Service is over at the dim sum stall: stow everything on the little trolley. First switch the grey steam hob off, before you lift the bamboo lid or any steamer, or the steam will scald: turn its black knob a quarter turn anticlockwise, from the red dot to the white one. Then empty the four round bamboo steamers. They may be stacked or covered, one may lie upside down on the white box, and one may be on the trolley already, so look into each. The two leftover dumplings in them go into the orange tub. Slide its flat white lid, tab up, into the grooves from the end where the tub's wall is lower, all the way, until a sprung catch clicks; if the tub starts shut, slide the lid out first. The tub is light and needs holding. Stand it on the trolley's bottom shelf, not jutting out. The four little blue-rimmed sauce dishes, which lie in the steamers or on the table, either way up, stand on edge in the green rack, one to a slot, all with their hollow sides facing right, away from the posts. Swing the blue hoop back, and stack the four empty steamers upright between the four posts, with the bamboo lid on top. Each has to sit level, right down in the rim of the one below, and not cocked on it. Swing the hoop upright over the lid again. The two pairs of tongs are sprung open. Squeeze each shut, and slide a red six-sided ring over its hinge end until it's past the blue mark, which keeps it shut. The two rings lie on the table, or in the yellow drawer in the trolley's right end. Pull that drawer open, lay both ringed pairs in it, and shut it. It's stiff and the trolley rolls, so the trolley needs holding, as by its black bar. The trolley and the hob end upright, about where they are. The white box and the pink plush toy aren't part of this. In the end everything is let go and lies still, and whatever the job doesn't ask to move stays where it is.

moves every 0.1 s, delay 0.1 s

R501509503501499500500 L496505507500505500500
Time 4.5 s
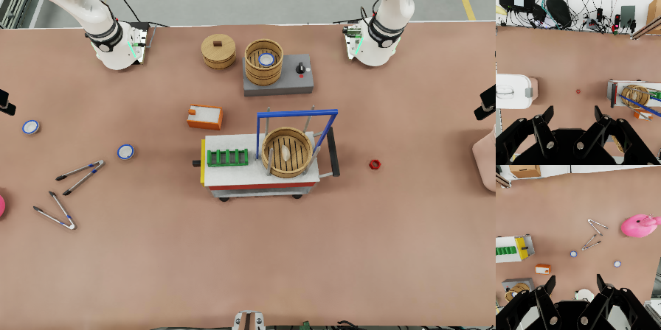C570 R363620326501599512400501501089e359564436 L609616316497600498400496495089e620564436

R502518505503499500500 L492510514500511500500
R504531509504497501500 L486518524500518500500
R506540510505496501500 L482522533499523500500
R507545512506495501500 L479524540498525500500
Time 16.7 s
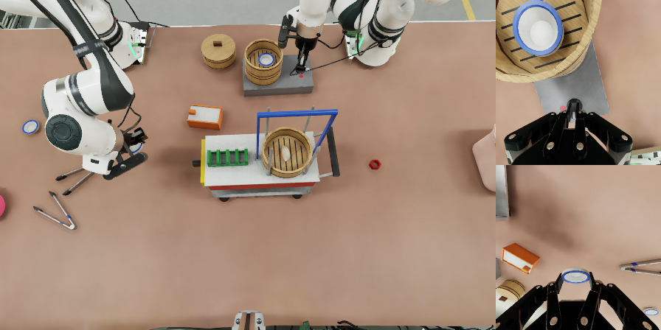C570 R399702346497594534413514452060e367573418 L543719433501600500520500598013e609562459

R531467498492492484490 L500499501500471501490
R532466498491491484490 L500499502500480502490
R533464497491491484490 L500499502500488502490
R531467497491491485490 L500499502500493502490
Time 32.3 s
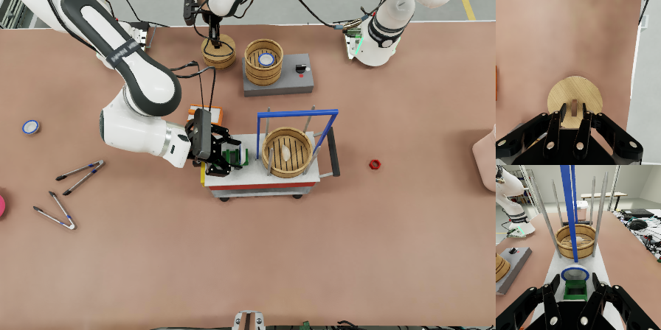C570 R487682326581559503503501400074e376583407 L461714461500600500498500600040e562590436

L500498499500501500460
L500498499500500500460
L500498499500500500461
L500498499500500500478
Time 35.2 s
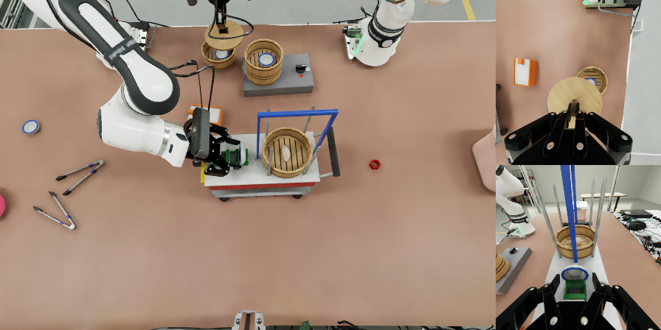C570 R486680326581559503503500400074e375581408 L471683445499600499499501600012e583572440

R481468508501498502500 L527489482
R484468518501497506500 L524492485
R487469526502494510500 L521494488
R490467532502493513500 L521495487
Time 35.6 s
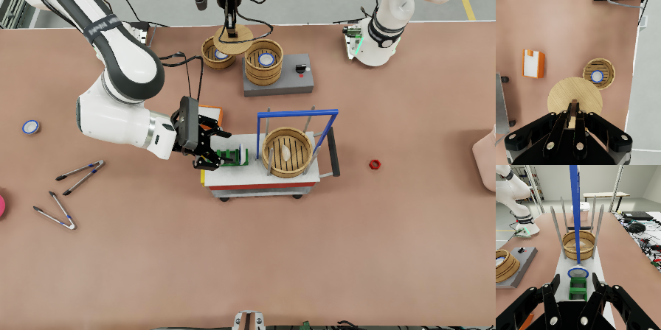C570 R480670328579561505507500400074e372576415 L480681437501600499499501600012e590568443

R494474524501495509500 L514496491
R494474525500495509500 L515497488
R493475528500493511500 L517497486
R493477527501494511500 L517497486
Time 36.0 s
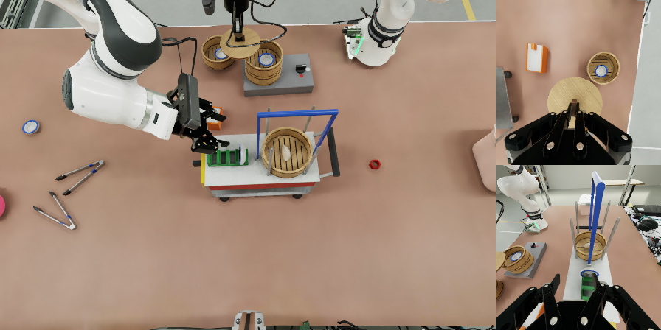C570 R478661336571570511514501401074e372571423 L485680432501600499499501600012e595566445

R495475530500494511500 L522497481
R497475533499494512500 L526497477
R498479538498494512500 L529497473501499502490
R499482542497495512500 L531497470
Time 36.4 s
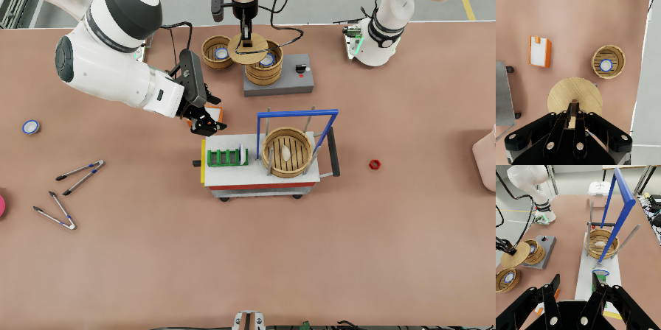C570 R475654345560578516521504402074e372568431 L493681426502600500499500600012e599565448

R500489545495495512500 L531496469
R500495546494496512500 L531496470
R502501547493497511500 L530496471
R503505546493498510500 L530497471
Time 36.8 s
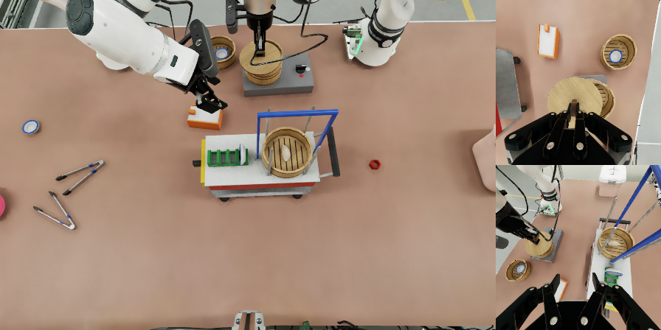C570 R475651358549586516527503404074e371565440 L503681415502600501498499600012e604563453

R505507544492499509500 L529497471
R506509542491499509500 L529497471
R509509542491498509500 L529498471
R511508542492498509500 L528498471
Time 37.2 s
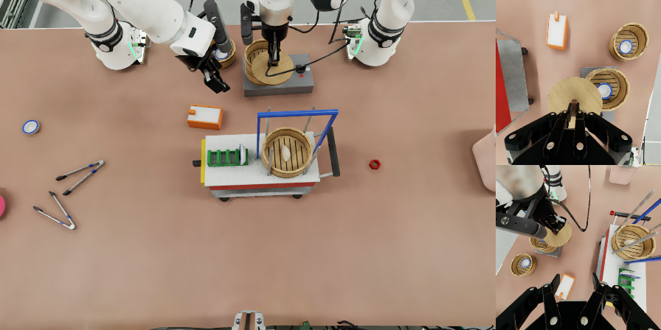C570 R476655373538592512529500404074e371563450 L513681405502600501498499600012e607562456

R514507541493498510500 L528501471
R516506540494497510500 L527504472
R520505538495496510500 L526509473
R522505538496496511500 L526513474
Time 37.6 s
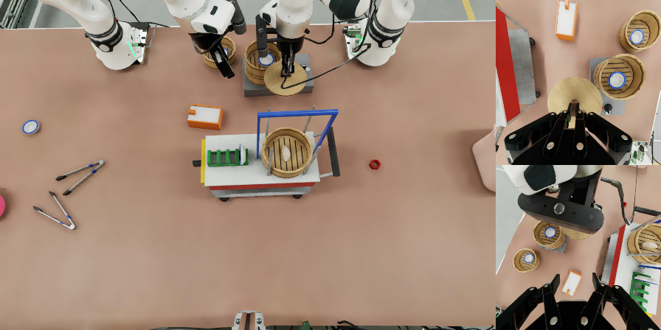C570 R478658386525597506533498405074e372562456 L523682395502600500498500600012e610562457

R524507538497496512500 L524518476
R528507538498495512500 L523522478
R535509536500495511500 L521528480
R539512535501495510500 L518533482
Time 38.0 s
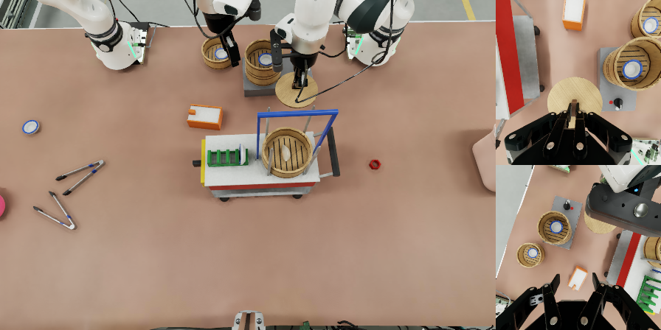C570 R480662398510600500537496407074e373563456 L533687387501600500498500600012e610562456

R542517532501495510500 L515539483
R543521532501495510500 L512543484
R544524532501495510500 L510546485
R544525532501496509500 L509548485
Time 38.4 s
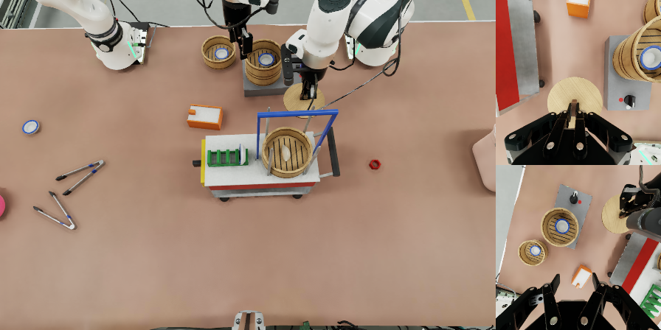C570 R485667408496600494541496409074e379565449 L540697383500600500497500600012e609562451

R544527531501496509500 L509548486
R543528531500496509500 L509548486
R543530530500497509500 L507548487
R541530528500497509500 L505545489
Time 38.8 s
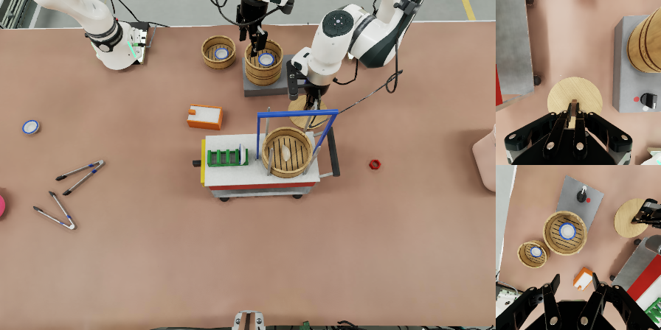C570 R492675416485598489546497411074e389570439 L545710379500600500499500600012e607564441

R535524521501498506500 L500535492
R532521518501499505500 L496528495
R528518515501499505500 L493521497
R526516514500499505500 L492517496
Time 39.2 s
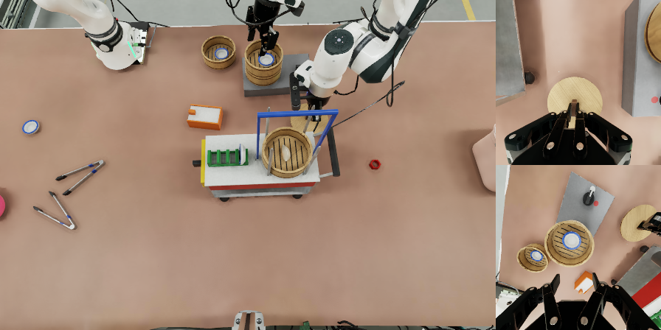C570 R498682422477596485549498413074e399577434 L547720378500600501499499600012e604567432

R525515515500499504500 L492515496
R523514514501500503500 L491513496
R521513512502500502500 L491513496
R519512510502500502500 L490513497
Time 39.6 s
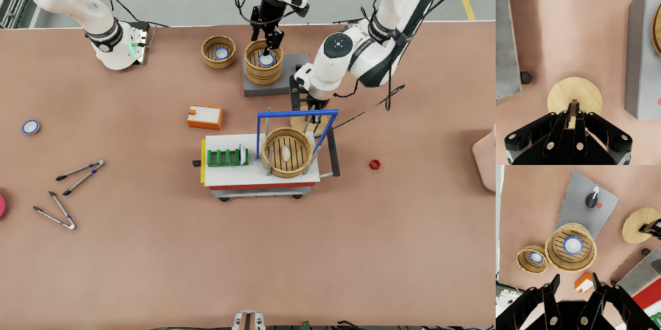C570 R501684425473595482550498413074e405582434 L548722378500600501499499600012e604568429

R519512509501500502500 L490513497
R518513510501500502500 L490514497
R519513512501500503500 L489514497
R517512511 L489513497
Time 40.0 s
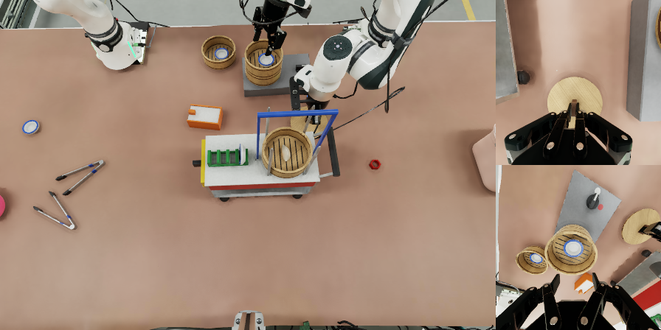C570 R502686426472594481551498414074e408584434 L548724378500600501499499600012e603569427

R516511509 L489510497
R515509507 L489508496
R513508505 L490507496
R512507505 L490506496
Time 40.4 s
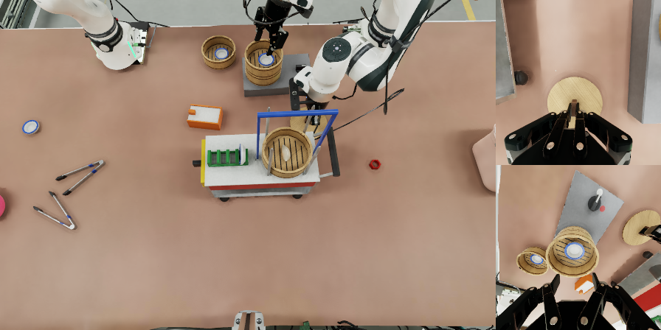C570 R504687428470593481551498414074e410586434 L548726378500600501499499600012e603570426

R512507505 L490506497
R510505503 L491506498
R507502501 L493506498
R503499500 L496504499
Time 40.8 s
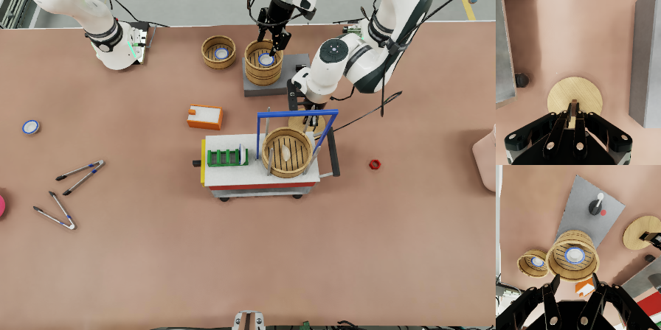C570 R506689429470594482551500414074e413589433 L546726377500600501498499600012e602570424

R500497499 L499502499
R498497500 L501502500
R498497500 L502502501
R497498500 L502502501
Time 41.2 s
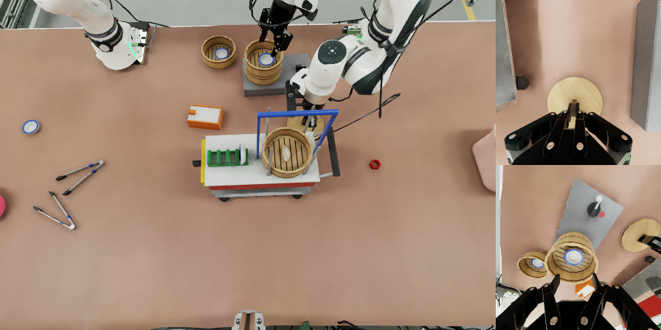C570 R507689429470594483550501413074e414590433 L545727377500600501498499600012e601571424

R497498500 L502502501
R497498500 L502502501
R497498500 L502502501
R497498500 L502502501
R497498500 L502502501
R497498500 L502502501
R497499501 L502502501
R497500501 L502502501
R497501501 L502502501
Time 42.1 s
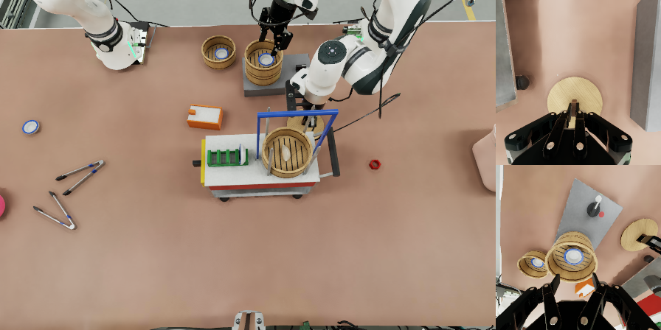C570 R507689429470594483550500414074e413590433 L545727377500600501498499600012e601571424

R498501500 L502502501
L502502501
L502502501
L502502501
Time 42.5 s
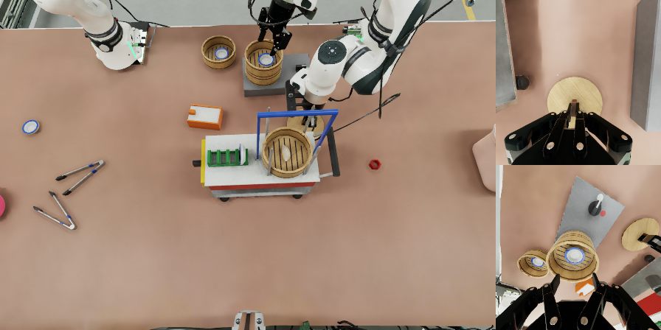C570 R506689429469594482551500414074e413589433 L545727377500600501498499600012e601571424

L502502501
L502502501499500500527
L502502501499500500527
L502502501500500500527
L501500501500500500517
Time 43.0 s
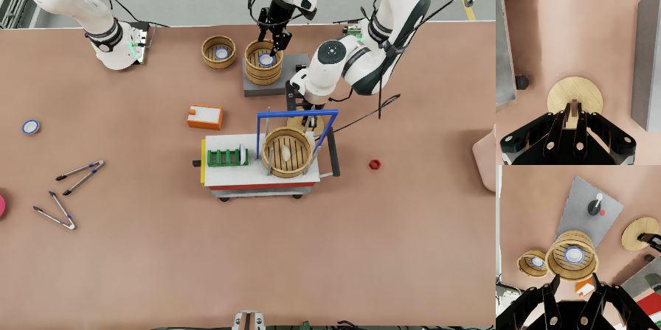C570 R506689429469594482550500414074e413589433 L545728377500600500498500600029e601571423

L499497501
L498495501
L498495501
L498495501
L498495501
L498495501
L498495501
L498495501
R499508503 L498485501
R498515506 L498476501
R498522507 L498461500
